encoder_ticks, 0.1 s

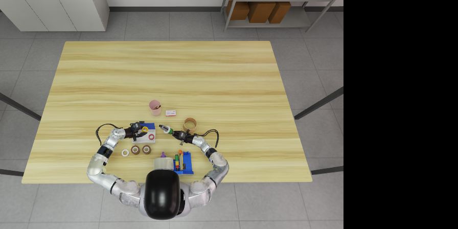R joints -51 -48 81 26 53 -24 27, 336 -46 78, 41 83 -39, -91 36 -19, 20. L joints -56 74 -58 6 -61 20 -44, 332 127 153, 35 -71 -60, 88 47 -4, 34. Camera 14 -26 1101, 40 0 -92, 0 -100 0
1469,1497,2971,2348,2656,1774,2351,20,1407,2884,1385,2118,1359,2271,1542,34

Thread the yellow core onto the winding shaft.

1469,1497,2971,2348,2656,1774,2351,0,1480,2887,1436,2109,1257,2181,1565,27
